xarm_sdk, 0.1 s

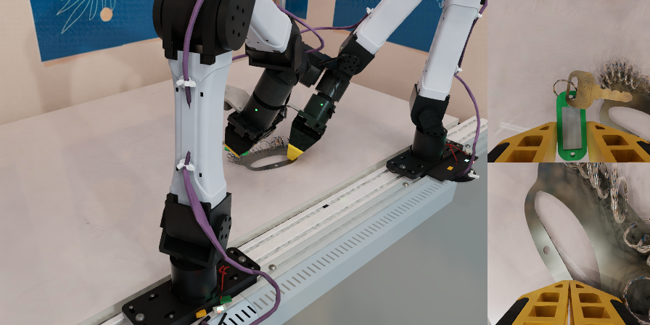R 184 -83 15, 7 60 -80, 57 -68 -46, 0. L 200 51 72, 46 10 -88, 27 -96 3, 21. Camera -420 575 512, 65 -56 -50, -65 -76 0
right.set_servo_cartesian([183.6, -82.8, 15.5, -150.1, -22.7, 27.7])
right.set_gripper_position(0)
left.set_servo_cartesian([200.4, 50.8, 72.5, 178.3, -27.9, 16.2])
left.set_gripper_position(196)

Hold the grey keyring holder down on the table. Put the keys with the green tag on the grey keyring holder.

right.set_servo_cartesian([178.8, -90.4, 7.5, -151.6, -20.6, 27.8])
left.set_servo_cartesian([192.6, 16.2, 64.9, 179.2, -27.9, 11.8])
left.set_gripper_position(0)
